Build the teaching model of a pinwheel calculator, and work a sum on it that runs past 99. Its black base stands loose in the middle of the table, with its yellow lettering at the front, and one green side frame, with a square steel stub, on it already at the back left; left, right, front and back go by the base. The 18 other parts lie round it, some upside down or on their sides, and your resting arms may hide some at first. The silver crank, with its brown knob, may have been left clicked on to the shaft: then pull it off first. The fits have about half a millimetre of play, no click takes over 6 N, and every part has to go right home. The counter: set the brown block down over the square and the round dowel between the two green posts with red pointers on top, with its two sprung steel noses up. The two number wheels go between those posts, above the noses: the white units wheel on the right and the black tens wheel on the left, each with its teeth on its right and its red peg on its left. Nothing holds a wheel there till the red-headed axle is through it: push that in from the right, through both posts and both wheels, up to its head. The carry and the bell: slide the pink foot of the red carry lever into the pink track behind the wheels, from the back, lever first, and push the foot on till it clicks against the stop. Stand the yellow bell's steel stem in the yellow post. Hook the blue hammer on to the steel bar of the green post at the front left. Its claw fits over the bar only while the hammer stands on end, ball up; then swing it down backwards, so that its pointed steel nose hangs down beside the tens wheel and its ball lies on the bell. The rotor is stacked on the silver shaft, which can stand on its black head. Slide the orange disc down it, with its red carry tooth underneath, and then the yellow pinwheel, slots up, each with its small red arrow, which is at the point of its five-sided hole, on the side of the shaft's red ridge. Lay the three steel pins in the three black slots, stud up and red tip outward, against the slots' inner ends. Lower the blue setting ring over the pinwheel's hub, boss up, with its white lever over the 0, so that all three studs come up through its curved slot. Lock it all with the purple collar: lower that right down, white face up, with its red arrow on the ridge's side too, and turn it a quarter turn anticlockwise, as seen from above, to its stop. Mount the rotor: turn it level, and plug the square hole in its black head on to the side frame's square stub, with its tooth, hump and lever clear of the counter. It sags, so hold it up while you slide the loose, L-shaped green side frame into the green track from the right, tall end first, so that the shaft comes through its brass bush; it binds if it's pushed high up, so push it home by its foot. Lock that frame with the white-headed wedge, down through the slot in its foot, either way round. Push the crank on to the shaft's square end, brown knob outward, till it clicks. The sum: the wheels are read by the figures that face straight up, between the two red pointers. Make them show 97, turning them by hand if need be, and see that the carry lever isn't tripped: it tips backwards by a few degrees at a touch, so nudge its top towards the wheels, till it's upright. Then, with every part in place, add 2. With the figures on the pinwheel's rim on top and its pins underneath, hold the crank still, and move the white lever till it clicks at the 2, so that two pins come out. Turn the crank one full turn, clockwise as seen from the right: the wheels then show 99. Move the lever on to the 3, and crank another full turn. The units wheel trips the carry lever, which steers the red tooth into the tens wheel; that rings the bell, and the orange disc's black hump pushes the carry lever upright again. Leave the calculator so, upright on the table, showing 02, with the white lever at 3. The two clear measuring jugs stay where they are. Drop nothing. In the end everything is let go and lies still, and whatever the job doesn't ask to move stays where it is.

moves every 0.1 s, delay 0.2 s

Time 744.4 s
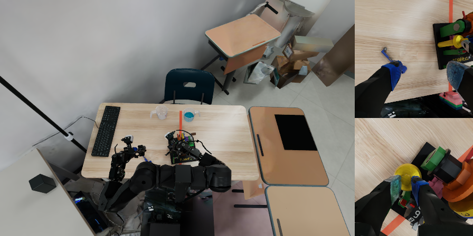C560 R490788363464586536573502569011e555743314 L453762350535575556592460496054e427723266

hold
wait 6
R506488496
R513477491500501501500
R524478491500506503500
